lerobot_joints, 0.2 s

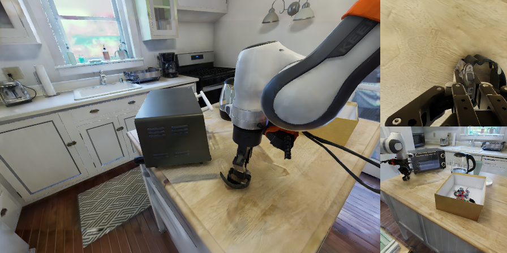R joints 15 14 0 -136 -2 150 0, 486 137 33, 0 0 -100, -30 95 0, 15. Camera 302 467 382, 71 -53 -47, -63 -78 -6
{"j1.pos": 15.3, "j2.pos": 14.0, "j3.pos": 0.4, "j4.pos": -136.4, "j5.pos": -1.5, "j6.pos": 149.7, "j7.pos": 0.1, "grip.pos": 17}

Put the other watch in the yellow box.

{"j1.pos": 15.2, "j2.pos": 13.4, "j3.pos": 0.6, "j4.pos": -136.9, "j5.pos": -1.1, "j6.pos": 150.2, "j7.pos": -0.2, "grip.pos": 0}
